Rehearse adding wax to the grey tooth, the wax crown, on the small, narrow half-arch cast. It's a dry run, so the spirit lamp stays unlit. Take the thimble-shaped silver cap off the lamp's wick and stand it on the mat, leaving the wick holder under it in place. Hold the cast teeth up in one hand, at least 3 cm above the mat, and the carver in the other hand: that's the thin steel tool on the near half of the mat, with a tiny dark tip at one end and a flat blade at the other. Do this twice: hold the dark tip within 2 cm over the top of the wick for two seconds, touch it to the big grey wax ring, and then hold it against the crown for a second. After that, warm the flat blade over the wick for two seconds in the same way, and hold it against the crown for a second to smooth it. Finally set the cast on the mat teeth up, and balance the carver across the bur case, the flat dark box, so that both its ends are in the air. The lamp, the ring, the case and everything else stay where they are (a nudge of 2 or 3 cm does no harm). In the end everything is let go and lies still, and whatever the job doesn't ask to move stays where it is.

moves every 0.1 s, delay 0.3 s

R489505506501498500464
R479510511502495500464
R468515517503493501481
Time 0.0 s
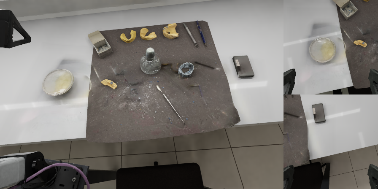C564 R591564288505588547599502487090 L418569315508586550599500485090

R465512520506494501500
R466509522508495500500
R466508524509496500500
R467508525509496501500
R467508525509496501500
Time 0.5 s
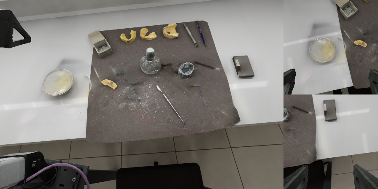C564 R580571292499589545600503497054 L418569315508586550599500485090

R467508526509496501500
R466510527509495501500
R465512528508495502500
R465514529507495502500
R464513529507495502500
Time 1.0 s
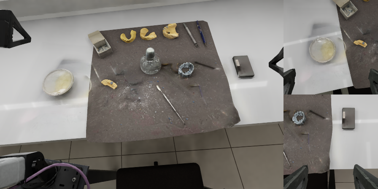C564 R565578298493586550600503508054 L418569315508586550599500485090

R463512529508495502500
R463512528508495502500
R463513528508495502500
R463513529508494502500
R462513529508494502500
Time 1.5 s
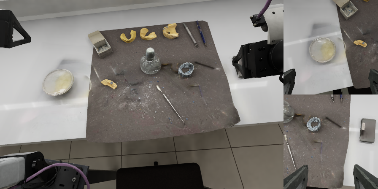C564 R551585306486584553598504519054 L418569315508586550599500485090

R462512528508494503500
R461512528508494503500
R461512527507494503500
R460513527507493503500
R459511528508493503500
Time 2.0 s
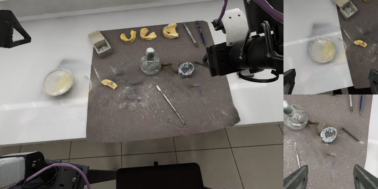C564 R536593314480581555595504530054 L418569315508586550599500485090

R458507529509493503500
R456504531510492504500
R456501533510492504500
R457500532510492504500
R460499529510492504500
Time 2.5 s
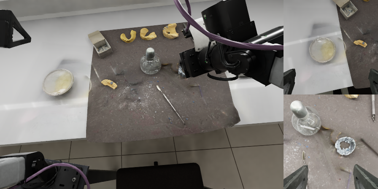C564 R524603319475580554592504538054 L418569315508586550599500485090

R464498524509493503500
R469496521508493503500
R473494519507494503500
R477494517507495503500
R479494515506495503500
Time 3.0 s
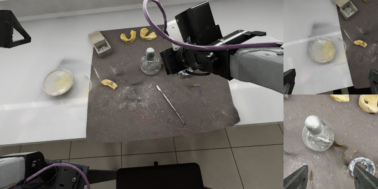C564 R510609328469577556589503546054 L418569315508586550599500485090

R480495512505495502500
R481495512505496502500
R481495511505496502500
R482495511505496502500
R483495510504496502500
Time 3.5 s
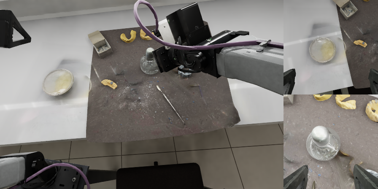C564 R505611331466575557587502549054 L418569315508586550599500485090

R486494509504497502500
R488493508504497502500
R489493507504497502500
R489493507504497502500
R489493507503497502500
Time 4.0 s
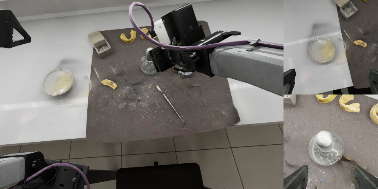C564 R503612333465574557586501551054 L418569315508586550599500485090

R490493506503497502500
R491494505503498502500
R494496503
R497498502
hold
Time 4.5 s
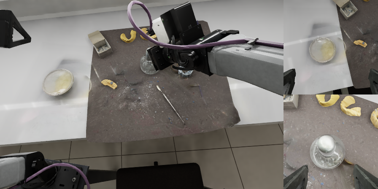C564 R501611334464573558585501552054 L418569315508586550599500485090

hold
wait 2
R496507506
R491512511
R492513510
R493513508
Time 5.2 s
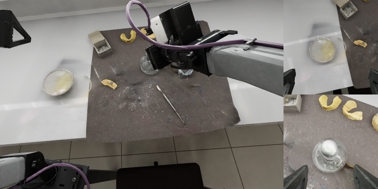C564 R500610334462572559585501553054 L418569315508586550599500485090

R494510507500500501500
R493507510
R494507508
R495507506
R496506505
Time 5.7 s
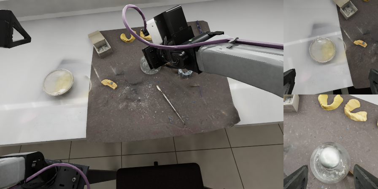C564 R497615338462572558585501553054 L418569315508586550599500485090

R496505506
R496505506
R496506505
R498505503
R499504501
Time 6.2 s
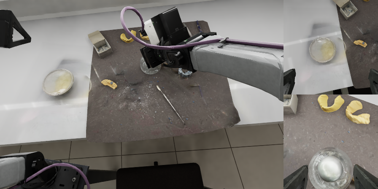C564 R495618341462571558584502554054 L418569315508586550599500485090

hold
hold
hold
R500501500500500500495
R500501500500500500495
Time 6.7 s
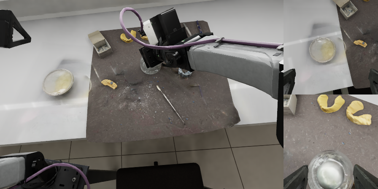C564 R494619342462571558584502554054 L418569315508586550599500485090

R500501500500500500492
R500501499500500500492
R500501499500500500492
R500501499500500500492
R500501499499500500492
R500501499499500500492
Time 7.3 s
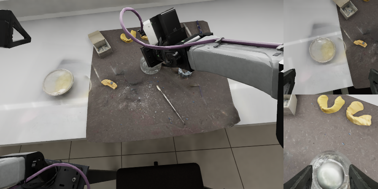C564 R494619343461571559584502554042 L418569315508586550599500485090

R500502499499500499492
R501501499499500499492
R501501499499500499492
R501501499499500499495
R501501499499500499495
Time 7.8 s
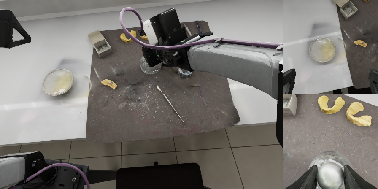C564 R494619343461571559584502554031 L418569315508586550599500485090

R500491499500500500506
R500480499
R500467499
R500455500
R494455489502497501500
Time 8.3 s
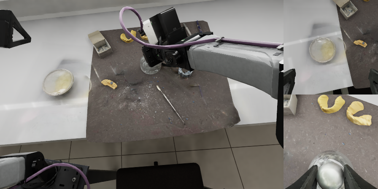C564 R494619342462572558584502554031 L418569315508586550599500485090

R488458477502495501500
R481469465502492501500
R477480459502490501500
R481491459501490501500
R486506467502492501500
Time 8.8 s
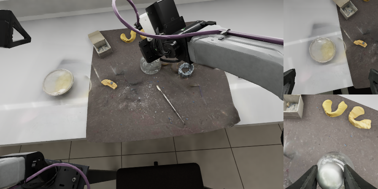C564 R491611340461573556583502556031 L418569315508586550599500485090

R488512476503494502500
R490512482505495503500
R491514490506497504500
R492519495506498504500
R494523499505499504500
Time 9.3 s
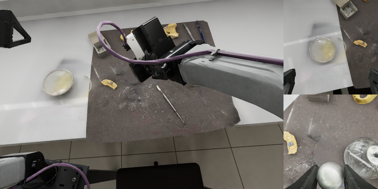C564 R484617325456576548576502565031 L418569315508586550599500485090

R497520501504500503500
R499522500503500502500
R499518499503501502500
R498517499503501502500
R499516498
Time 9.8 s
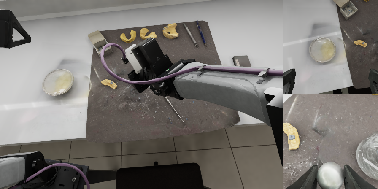C564 R482626322454574549574502567031 L418569315508586550599500485090

R500515499
R502510500
R503509500
R503510499
R504512499
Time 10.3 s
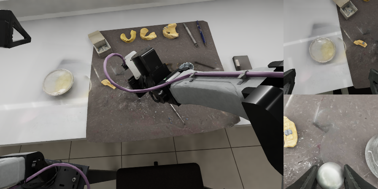C564 R480632321452572550574502568031 L418569315508586550599500485090

R504513498
R504511498
R504507498
R504504499
R504504498
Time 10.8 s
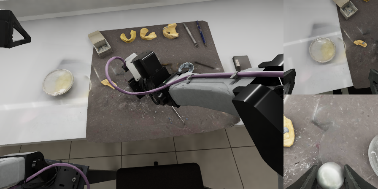C564 R480635321452572550574502568031 L418569315508586550599500485090

R504504498
R504505498
R504503498
R503503499
R503503499
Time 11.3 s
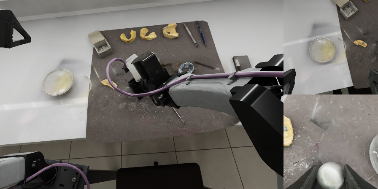C564 R480636321452571551574502568031 L418569315508586550599500485090

R503503498
R503503498
R503502498
R503503498
R503502498
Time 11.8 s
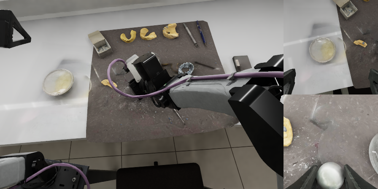C564 R480636322451570552574502567031 L418569315508586550599500485090

R503502498
R503502498
R503502498
R502502498499500499520
R502502498499500499520
R500500500500499500512
R496493504
R496493504
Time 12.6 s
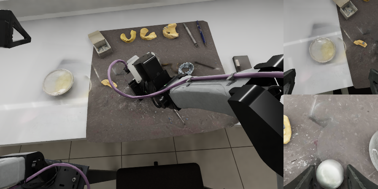C564 R481638321453572551575502567044 L418569315508586550599500485090

R496493504
R498482501 L503506501501504499460
R500471499 L507512503502509498460
R504458494501500501500 L512521505503516497475
R507446492 L517523508506521496495
R506454494 L514513509508517496500
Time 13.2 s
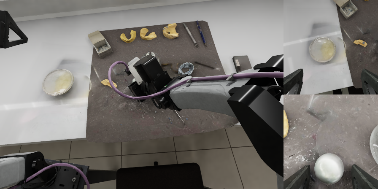C564 R482638320454573550575502566050 L419570315509587549599499483061

R514469490496502497495 L516512511510519495500
R523486483489503492495 L517513513511522494500
R531495477484505488492 L520520512510525494500
R533491478483506489492 L522522513510527494500
R533486482484508490492 L523523514511528493500
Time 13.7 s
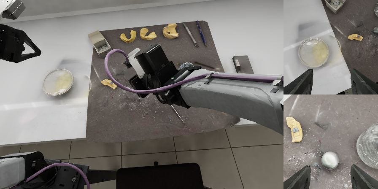C564 R485625317455575549575502566047 L423582316522587545593495465046

R534486482484508489492 L523525515511528492500
R534489480483508488492 L522526515510528492500
R535491477483508488492 L523525515510529492500
R536491477483508488494 L523525514511529492500
R537491477483509487500 L523526512511529492500
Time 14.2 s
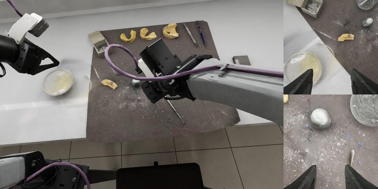C564 R497627308471590532579504561032 L430594318540582540578492438046

R530489482486507489500 L523526510510529492500
R524490485488506491500 L524526510510529491500
R516493489492504494500 L524526509510529491500
R511495494495503497500 L525527507509528490500
R506496498498503498500 L526526506509529490500
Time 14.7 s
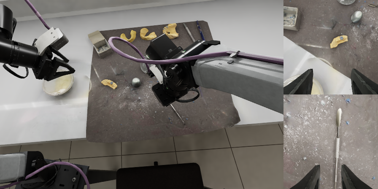C564 R508626301488598513584503554025 L437607321557577529554491416046

R503495501 L525524505509527490500
R501495502 L520514505508521491500
R500495503 L518507507509518492500
R500495504 L517502508508516492500
R500496503 L516504506506515492500
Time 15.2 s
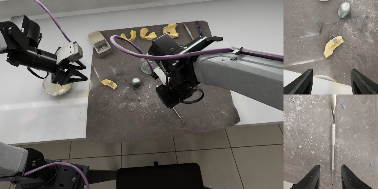C564 R511625298492599508585503552025 L443620323568572513527491404046

R501498502 L515505503504513493500
L513504500502510493500
L513501500502509493500
L512501501501508493500
L512502500501508493500
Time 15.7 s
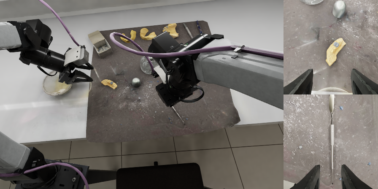C564 R511624299493599508586502551025 L446626325572569504508498400046

L512502500500508493500
L511500498500506494500
L509497498499504494500
L508495496498503494500
L508495496498502494500
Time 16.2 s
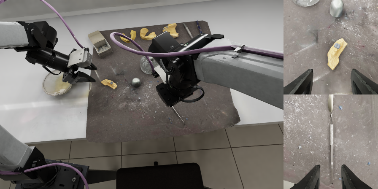C564 R511624299493599508586502550025 L448629326574568500499501400046

L508495496497502494500
L508495496497501495500
L506496497497501496500
L505497497498501497500
L502498498
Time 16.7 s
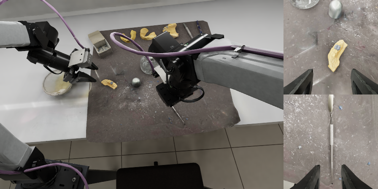C564 R511624299493599508586502550025 L449629326575566499497502400046

hold
hold
hold
hold
hold
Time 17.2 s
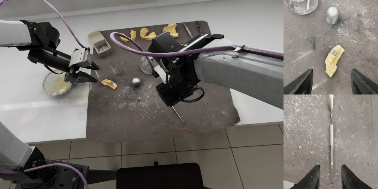C564 R511624299493599508586502550025 L450628325577563497496500400046

R500513501 L505509501501499500500
R500525502 L509516500501498500500
R500525501 L509517500
R503532497 L510521498499497500500
R503535496497500498500 L509522501500496500500
R504534495497500498500 L509521501500496500500
R505533494497500498500 L506519501500496500500
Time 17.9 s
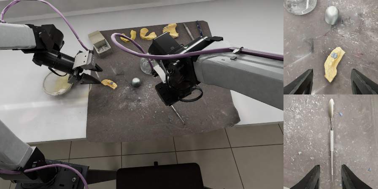C564 R510626301491599511586503550025 L453631325577564497495500400046

R504530494497499498500 L503516502500497500500
R504528494497499498500 L501513502
R504527494497499498500 L500512501
R505523493497500498500 L500511499
R505520492496500497500 L500512498
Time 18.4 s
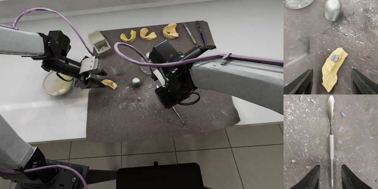C564 R510633301490599512586503550025 L455637325577564498498500400046

R506518492496500497500 L500513497
R506517492496499497500 L500513497
R506516492496499497500 L500510497
R506516492496499497500 L500507498
R505515492496500498500 L500504498
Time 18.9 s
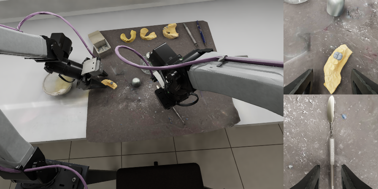C564 R510635301490599512586503550025 L455640326577564499498501400046

R504510494497500498500 L500504497
R502504498 L500504497
L500504497
L500504497
L500503498
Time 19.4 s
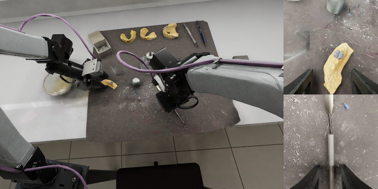C564 R511639300492599509586502550025 L455641326577564499498501400046

L500503498
L499503498
L499503498
L499503498
L498503498
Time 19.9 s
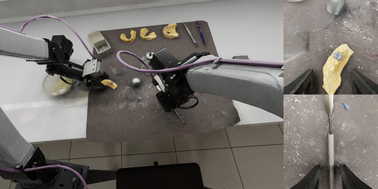C564 R511639300492599509586502550025 L456642325578562500499501400046

L498503498
L499503498
L499503498
L498502498
R500501499500500500475 L498502498500500502460
R500501499500500500475 L499502498500500502460
R501501499500500500492 L498502499500500502475
L498502499500500502478
L498502499500500502478
L498502499500500502478
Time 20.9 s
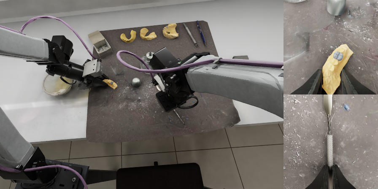C564 R511639300492599509586503550005 L456642325578562500499501400023

R501488499 L498499499
R501475499 L498495499
R501460502501503501496 L498490499
R500447507502506503496 L498484499
R498449509504506504496 L498484499
R497454516507512507496 L499479501
R497462519507518509496 L500474503
R498468523507523510496 L502468505504499499490
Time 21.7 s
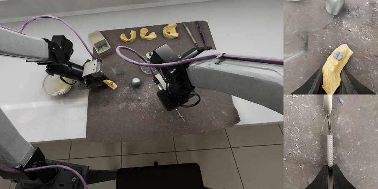C564 R512636299494600505587502549005 L456642325578563500499500400023

R497467527508526512496 L504463507505499497490
R494466530510527513496 L508462507506498496490
R492465532511527514496 L511464505505497496490
R491464534512527515496 L517468501505495495490
R491462535513527515496 L521471498505493495490
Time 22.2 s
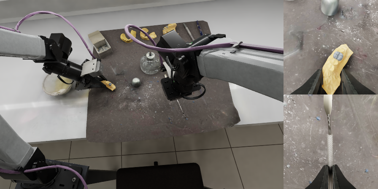C564 R515629306492599511596505529005 L455638322575566498500496400023

R491462536513528515496 L524475498506491495490
R491461536513528515496 L526477502507490495490
R491460537513528515496 L527478506508489494490
R493461537513528515496 L527478508509488494490
R494462537513528514496 L528477510509488494490
